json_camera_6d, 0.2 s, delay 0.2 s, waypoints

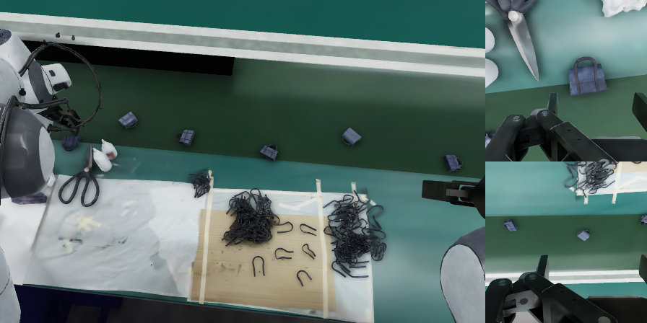R 344 49 623, 3 1 100, -99 -10 3, 88. L -499 -87 1066, -1 46 89, -97 -20 10, 76. Camera 966, 0 -47 -89
{"right": {"position": [0.344, 0.049, 0.623], "rotation": [-0.100, 0.995, -0.010, -0.995, -0.100, 0.028], "gripper": 0.088}, "left": {"position": [-0.499, -0.087, 1.066], "rotation": [-0.224, 0.862, -0.454, -0.974, -0.201, 0.099], "gripper": 0.076}}

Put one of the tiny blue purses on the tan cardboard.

{"right": {"position": [0.344, 0.049, 0.623], "rotation": [-0.100, 0.995, -0.010, -0.995, -0.100, 0.028], "gripper": 0.088}, "left": {"position": [-0.499, -0.073, 1.092], "rotation": [-0.114, 0.880, -0.461, -0.994, -0.100, 0.054], "gripper": 0.075}}
